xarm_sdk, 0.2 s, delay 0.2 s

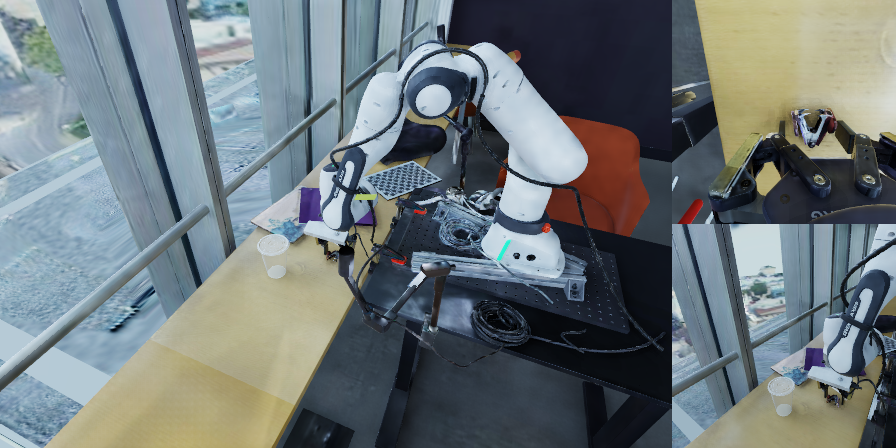R 506 95 18, 0 0 -100, 100 1 0, 64. Camera 87 993 935, 33 -71 -62, -91 -42 0
arm.set_servo_cartesian([505.7, 95.0, 18.0, -179.8, 0.0, 90.7])
arm.set_gripper_position(619)

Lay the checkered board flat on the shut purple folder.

arm.set_servo_cartesian([505.0, 94.1, 80.2, -179.7, 0.0, 90.9])
arm.set_gripper_position(618)
